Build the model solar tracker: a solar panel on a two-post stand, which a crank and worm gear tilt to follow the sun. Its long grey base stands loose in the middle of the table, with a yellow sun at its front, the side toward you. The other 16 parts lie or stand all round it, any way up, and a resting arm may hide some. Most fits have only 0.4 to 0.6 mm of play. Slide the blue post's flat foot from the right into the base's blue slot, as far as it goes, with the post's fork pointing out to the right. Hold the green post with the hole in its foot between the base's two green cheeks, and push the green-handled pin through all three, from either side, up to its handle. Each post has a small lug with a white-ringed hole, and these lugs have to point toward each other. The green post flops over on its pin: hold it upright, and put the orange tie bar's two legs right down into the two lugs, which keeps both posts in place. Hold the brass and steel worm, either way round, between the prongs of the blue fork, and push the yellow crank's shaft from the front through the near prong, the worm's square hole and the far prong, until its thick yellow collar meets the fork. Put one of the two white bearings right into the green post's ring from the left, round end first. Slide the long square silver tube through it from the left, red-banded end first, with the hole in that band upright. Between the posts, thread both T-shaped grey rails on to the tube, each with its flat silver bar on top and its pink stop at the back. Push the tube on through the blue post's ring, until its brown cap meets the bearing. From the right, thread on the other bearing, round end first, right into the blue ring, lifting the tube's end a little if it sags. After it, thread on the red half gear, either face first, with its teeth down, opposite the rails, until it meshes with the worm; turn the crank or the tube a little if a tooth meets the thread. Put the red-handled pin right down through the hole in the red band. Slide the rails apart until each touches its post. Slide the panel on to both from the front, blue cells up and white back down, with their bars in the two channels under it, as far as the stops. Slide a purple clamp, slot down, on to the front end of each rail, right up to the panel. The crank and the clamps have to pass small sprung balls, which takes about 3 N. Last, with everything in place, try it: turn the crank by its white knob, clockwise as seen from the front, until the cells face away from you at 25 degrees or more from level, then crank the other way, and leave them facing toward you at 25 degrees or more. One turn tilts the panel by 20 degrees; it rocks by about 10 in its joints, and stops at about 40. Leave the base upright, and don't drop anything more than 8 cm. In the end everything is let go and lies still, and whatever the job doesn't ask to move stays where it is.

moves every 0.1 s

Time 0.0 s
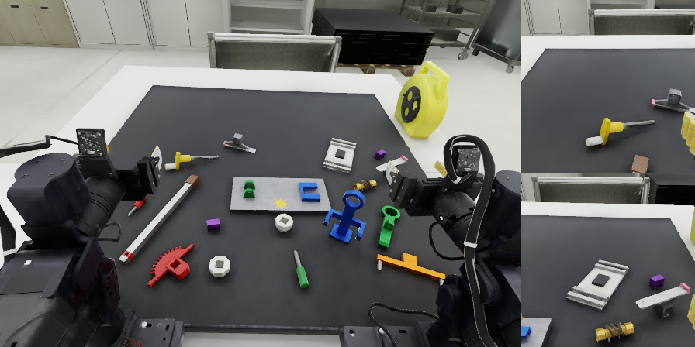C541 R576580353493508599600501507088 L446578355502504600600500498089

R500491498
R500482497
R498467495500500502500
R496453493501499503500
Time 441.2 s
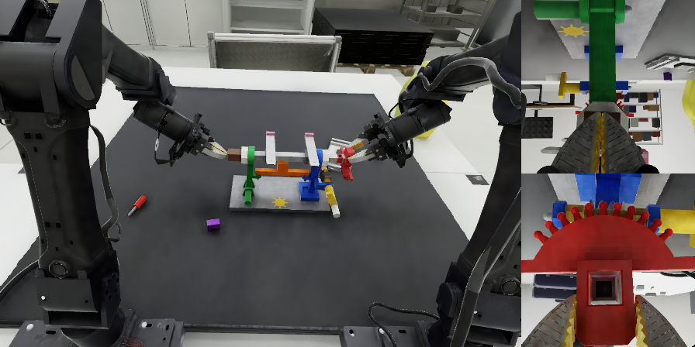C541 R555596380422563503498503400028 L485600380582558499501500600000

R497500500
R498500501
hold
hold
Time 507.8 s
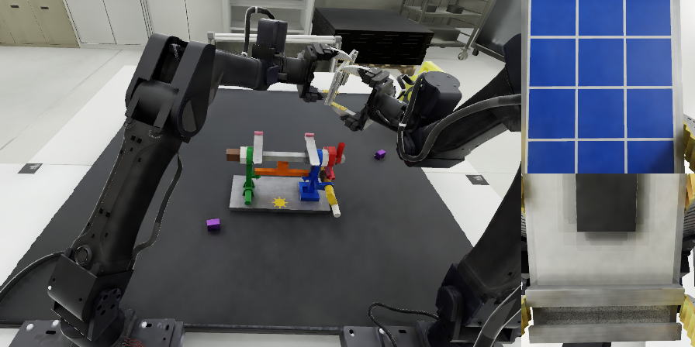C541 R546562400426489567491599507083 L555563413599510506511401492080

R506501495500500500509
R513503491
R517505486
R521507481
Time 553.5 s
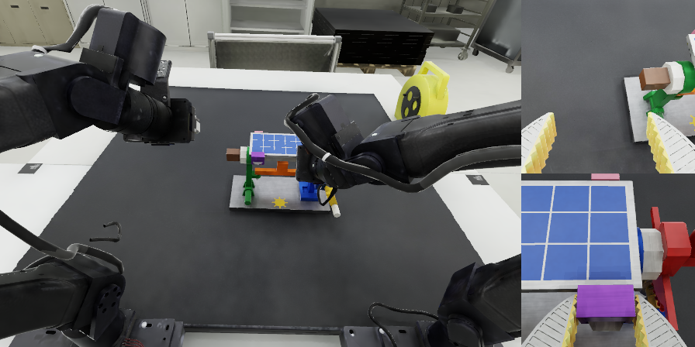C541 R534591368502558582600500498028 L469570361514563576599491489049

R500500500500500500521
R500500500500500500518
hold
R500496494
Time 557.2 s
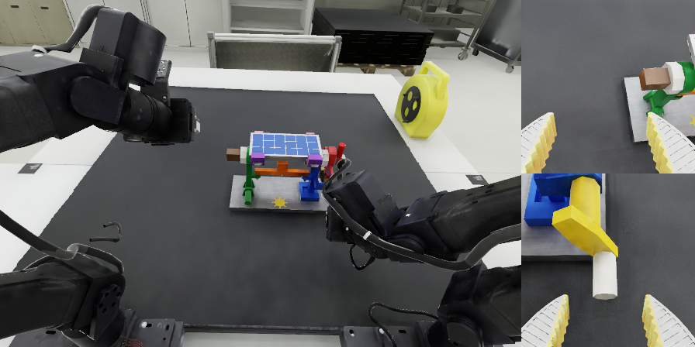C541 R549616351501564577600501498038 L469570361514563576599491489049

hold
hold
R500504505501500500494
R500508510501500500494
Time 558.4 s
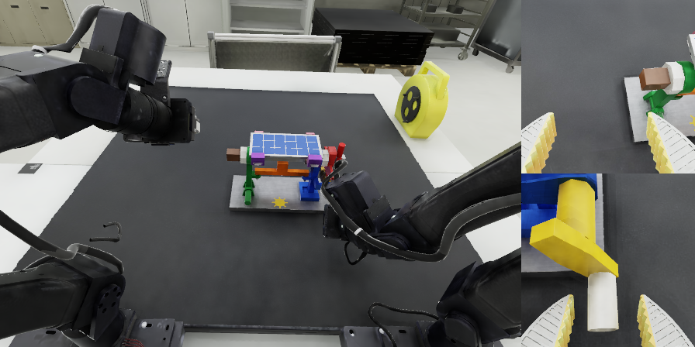C541 R549620357501563577600502497033 L469570361514563576599491489049

R498504505
R498502503
R498500503
R498499503
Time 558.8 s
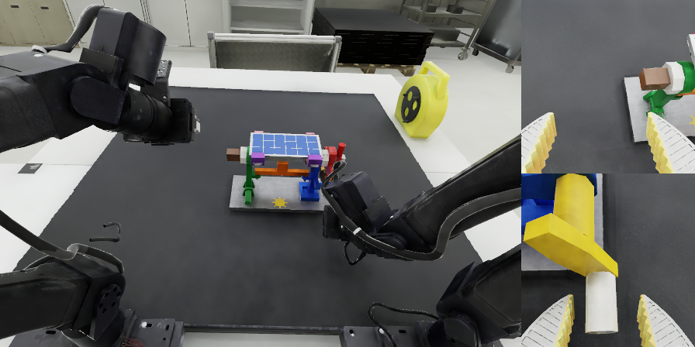C541 R550621357501564577600501497033 L469570361514563576599491489049

R498499503
R498499503
R498500503
R498500502
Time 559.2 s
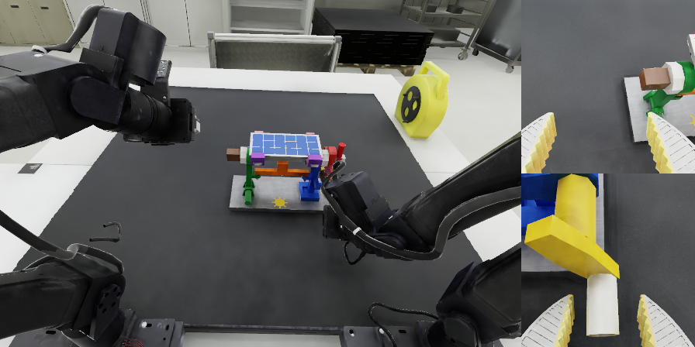C541 R549622357501564577600501498033 L469570361514563576599491489049

R498499502
R498498502
R498498502
R498498502
R498498502
R498498502
R499498502
R499498502
R499498501
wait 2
R500499500501500500495
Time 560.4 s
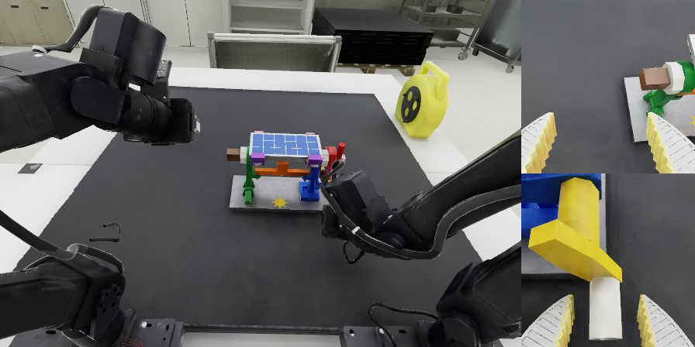C541 R549621358501564577600501498033 L469570361514563576599491489049

R500499500501500500495
R500500500500500500492
R501501499500500500492
R500500499500500500492
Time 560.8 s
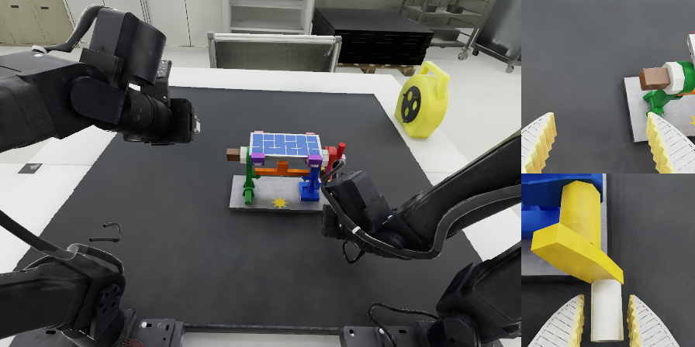C541 R549621358501563578600502498020 L469570361514563576599491489049

R501501499500500500492
R501500499500500500492
R501501499500500500493
R501501499500500500494
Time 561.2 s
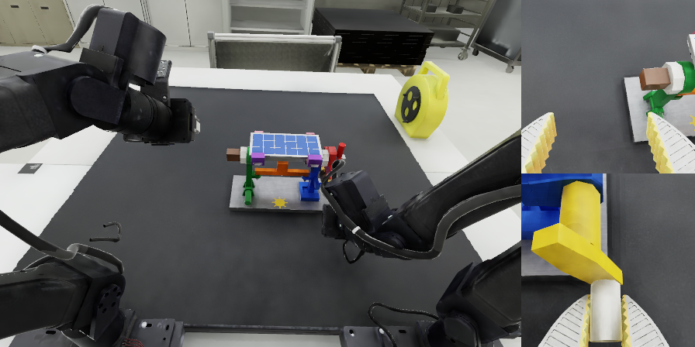C541 R549621358501563578600502498014 L469570361514563576599491489049

R501501499500500500495
R501501499500500500495
R501501499500500500506
hold
hold
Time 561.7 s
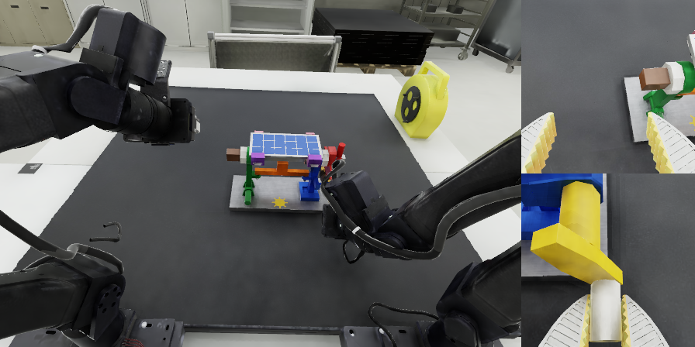C541 R549621358500563578600502498014 L469570361514563576599491489049

hold
hold
R495502499499499500500
R490504498498498501500
R482504498498497502500
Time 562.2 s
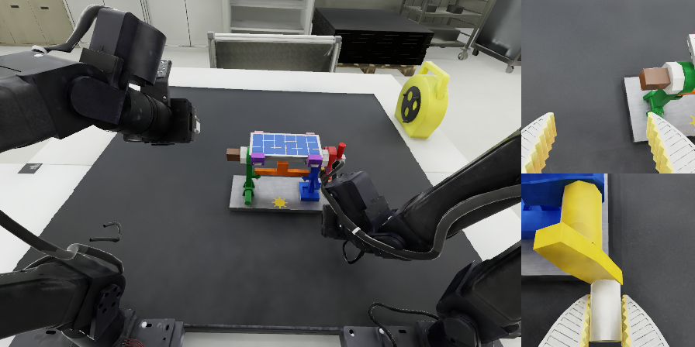C541 R548621358500563578600502498014 L469570361514563576599491489049

R475503498497497503500
R473499500498498503500
R473495501499498503500
R477490501
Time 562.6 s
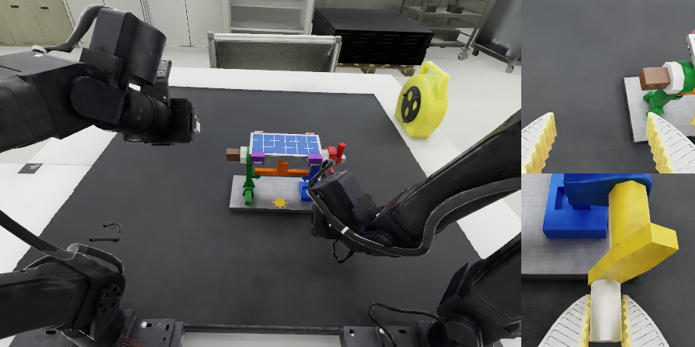C541 R543621358499564577600503500014 L469570361514563576599491489049

R478487501500499503500
R480482502501500503500
R482477503502500504500
R487474504503500504500
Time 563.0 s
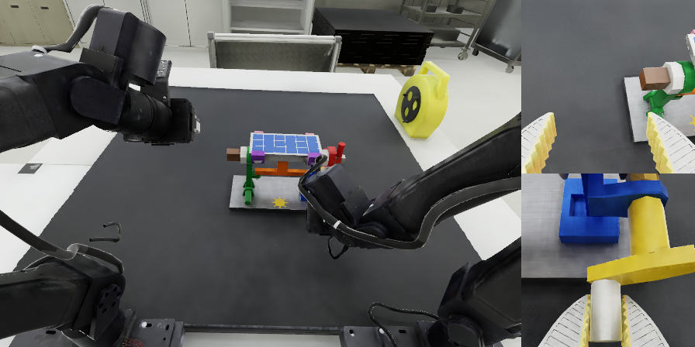C541 R540618358500564577600502499014 L469570361514563576599491489049

R493473505503501503500
R500474505503502502500
R505474505504503501500
R510478505504503500500
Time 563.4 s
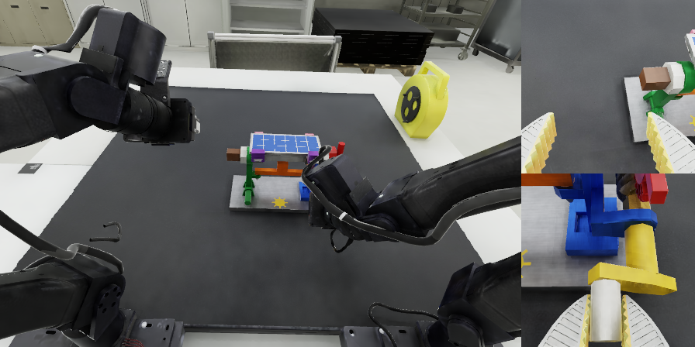C541 R541612357499563578600503499014 L469570361514563576599491489050

R514481506503503499500
R518486505502503498500
R521490504502503498500
R522496503502503498500
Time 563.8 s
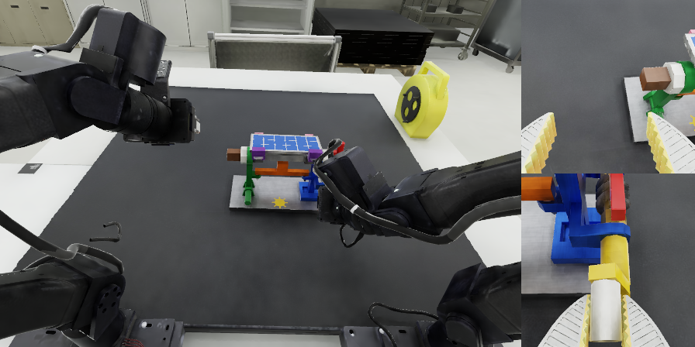C541 R545609358499563578600503498014 L469570361514563576599491489050

R524501502501503497500
R523507501501503497500
R523512500500503496500
R521518499498503496500
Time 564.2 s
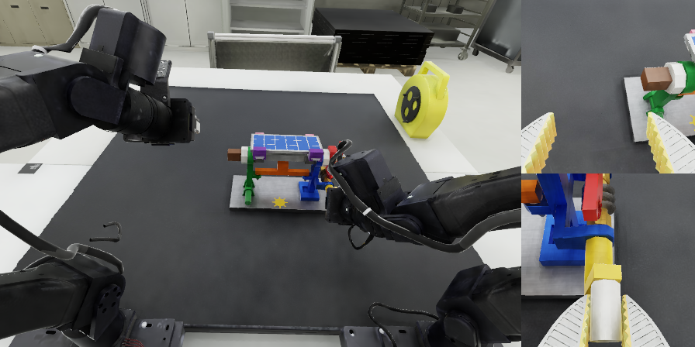C541 R548610358498561579600504500014 L469570361514563576599491489050

R520522498497503495500
R516521496496503496500
R509519496495502497500
R502514496497500499500
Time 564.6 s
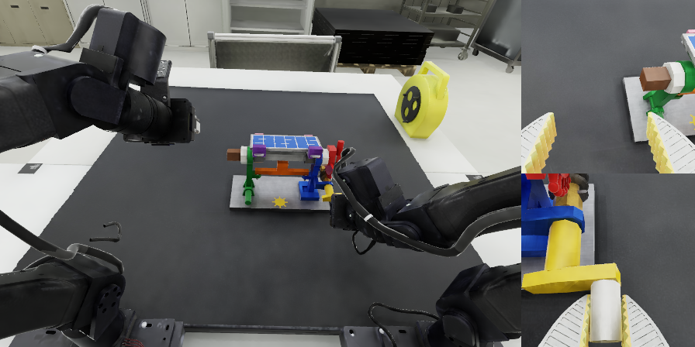C541 R552614358501562578600501497014 L469570361514563576599491489050

R500514496497500499500
R499514496497499500500
R499512496497499500500
R497510497
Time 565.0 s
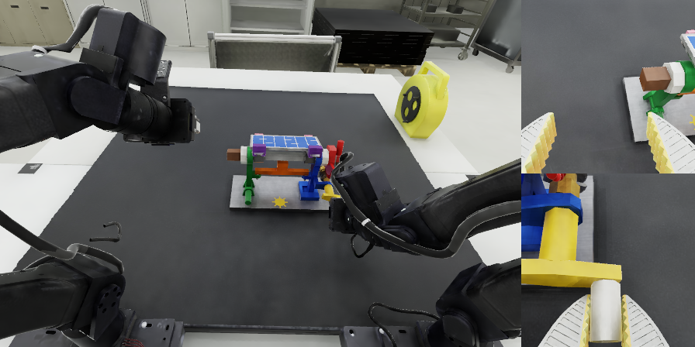C541 R552617358501562578600501497014 L469570361514563576599491489050

R495509497498499500500
R496507498
R498505498
R498504498
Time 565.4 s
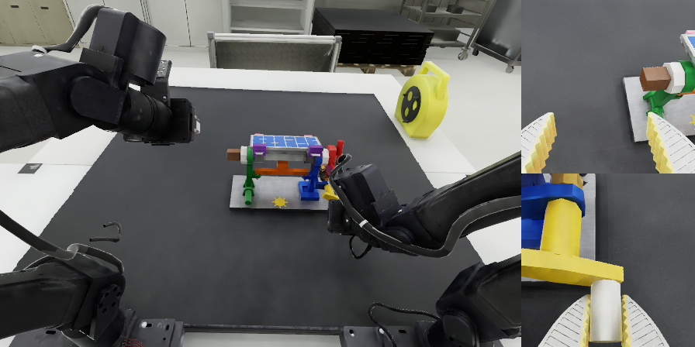C541 R552618358501563578600501498014 L469570361514563576599491489050

R498503498
R498503498
R499502498
R499502498
R499502498
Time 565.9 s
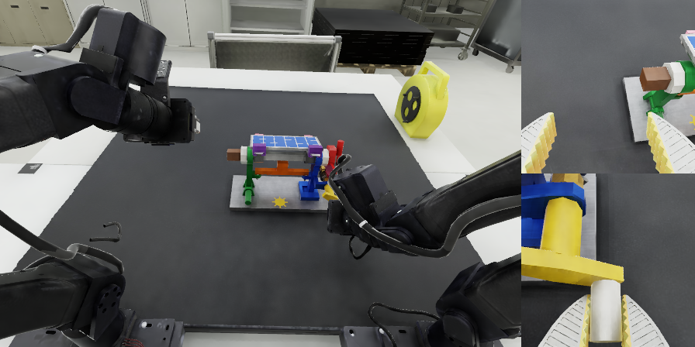C541 R551619358501563578600501498014 L469570361514563576599491489050

R499502498
R499502498
hold
hold
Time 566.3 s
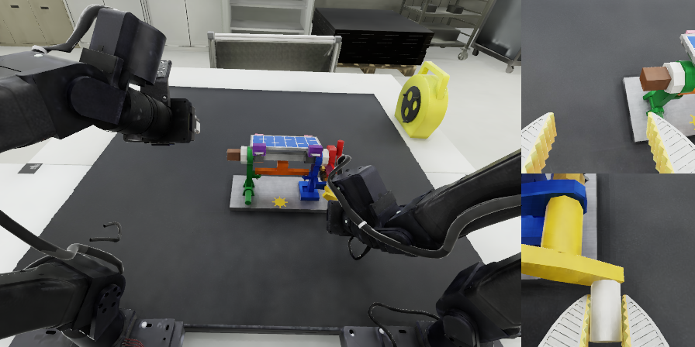C541 R551619358501563577600502497014 L469570361514563576599491489050

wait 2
R498503500499499500500
R495506500498498500500
R488509499498497501500
R482511498497496502500
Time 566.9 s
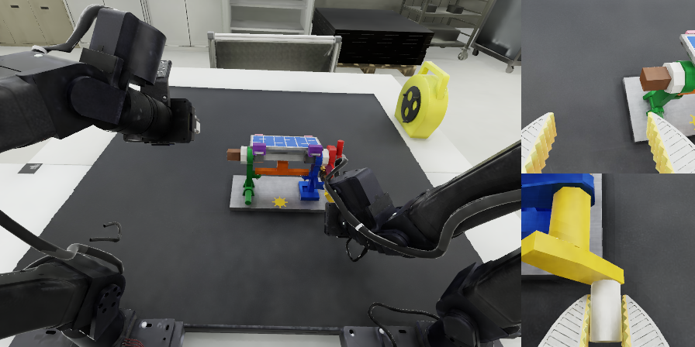C541 R549621358500564577600501499014 L469570361514563576599491489050

R478508499498496502500
R476504500499497503500
R477498502499498503500
R476495502499498504500
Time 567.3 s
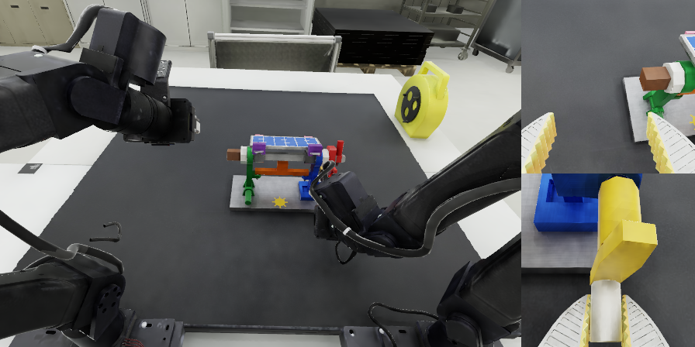C541 R544622358499564577600501500014 L469570361514563576599491489050

R477489503500498504500
R477486504501499504500
R480481505501499504500
R482477506502499505500
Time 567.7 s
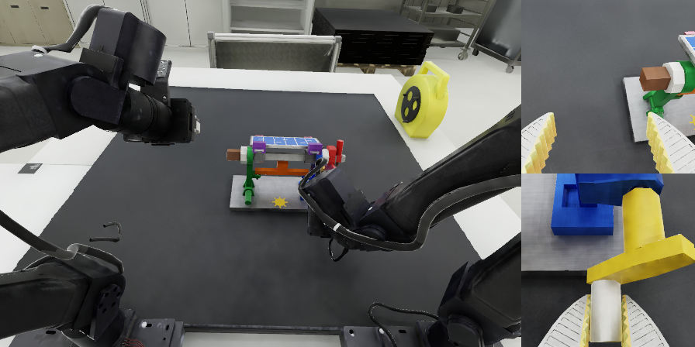C541 R541620357501565576600500499014 L469570361514563576599491489050

R487472507503499505500
R492470508504500504500
R498470509504501504500
R504471509505502503500
